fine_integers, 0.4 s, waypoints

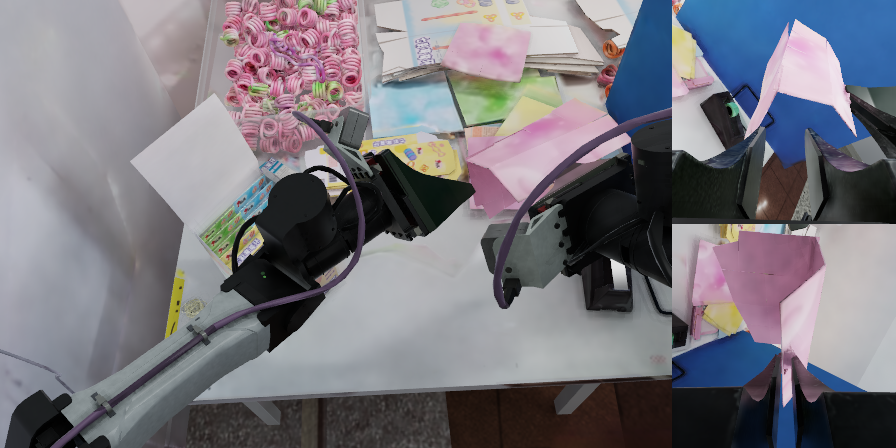R 357 -147 371, 71 46 -54, 45 29 84, 9. L 370 -34 334, 64 -77 4, -53 -41 74, 33. Camera -2 1 855, 52 16 -84, 9 -99 -13
35668,-14741,37063,11481,21221,11666,867,37026,-3391,33389,16480,-342,11190,3268

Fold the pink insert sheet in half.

35708,-14720,36998,11534,21285,11594,0,37609,-2365,32766,16577,-4445,13142,3350
